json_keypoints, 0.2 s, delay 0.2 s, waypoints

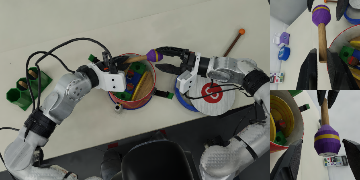R 317 -98 191, 48 87 -16, 43 -7 90, 55. L 324 -5 206, 33 -84 -43, -73 7 -68, 12. Camera 86 30 932, 21 -5 -98, -24 -97 0
{"right": {"points": [260.2, -201.5, 209.3, 301.3, -94.9, 157.0, 333.3, -100.4, 224.2]}, "left": {"points": [284.2, 95.7, 257.1, 312.0, -4.2, 194.7, 335.1, -6.3, 216.4]}}

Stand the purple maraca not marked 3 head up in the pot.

{"right": {"points": [265.2, -197.7, 210.5, 307.4, -91.3, 158.1, 339.2, -97.1, 226.9]}, "left": {"points": [284.4, 95.7, 256.9, 316.4, -4.6, 198.4, 331.0, -5.9, 212.1]}}
